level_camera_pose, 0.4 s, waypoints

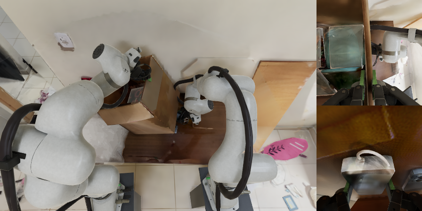R 116 1291 645, -55 82 18, -32 -1 -95, 63. L -70 808 625, 50 83 23, 86 -48 -14, 15. Camera 1304, -2 87 50, 100 2 0
R529823411445582518468499405063 L482702406550583523586452486015

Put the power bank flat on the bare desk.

R536818408445582517469499405023 L478702407551582526586451486000
